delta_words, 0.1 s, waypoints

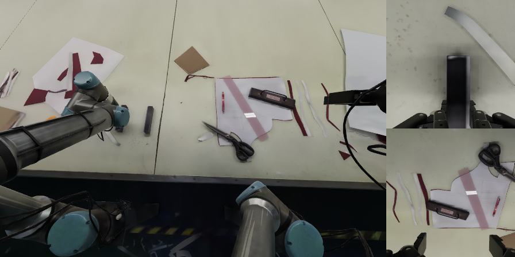R 405 362 240, 4 87 48, -100 2 4, 88. L -394 762 394, 0 100 0, -100 0 4, 30. Camera 782, 0 92 40, 100 0 0

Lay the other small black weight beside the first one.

L left 1 down 3 near 2 tipaway 0 close 30
